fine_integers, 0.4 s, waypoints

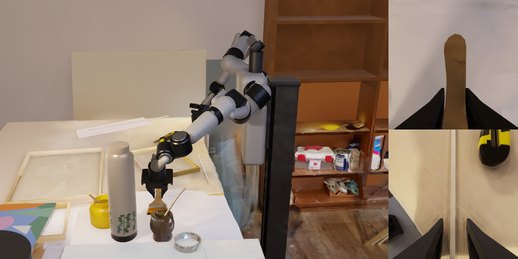R 291 -243 13, 38 56 -73, 83 -56 0, 25. L 414 562 70, 2 -29 -96, -100 -4 -1, 22. Base. Camera 283 1939 810, 1 -94 -34, -100 -1 0
29051,-24345,1305,-23354,-12318,-9182,2495,41433,56157,6985,21036,-20323,3284,2236,0,0,0

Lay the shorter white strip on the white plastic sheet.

29058,-24334,1326,-23358,-12309,-9184,0,41458,56145,7000,21035,-20324,3287,469,0,0,0
